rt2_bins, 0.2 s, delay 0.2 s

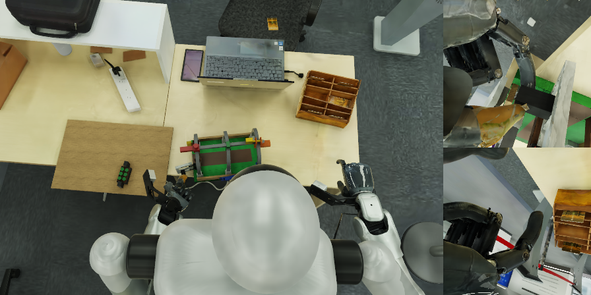R 289 -341 189, 42 5 -91, 90 11 42, 57, tips 24 99 131, 18 162 138, 2 107 74, -19 110 78, -39 109 74. L 302 197 57, 83 -56 1, -1 0 100, 15, tips 56 -116 111, 56 -139 127, 28 -105 67, 7 -114 72, -12 -119 68. Camera -21 46 1323, 33 1 -94, 3 -100 0

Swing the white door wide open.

0 128 128 128 129 128 128 89 128 128 128 128 128 128 128 128 128 128 128 128 128 128 128 127 127 128 127 129 132 255 128 128 128 128 128 128 128 128 128 128 128 128 128 128 128
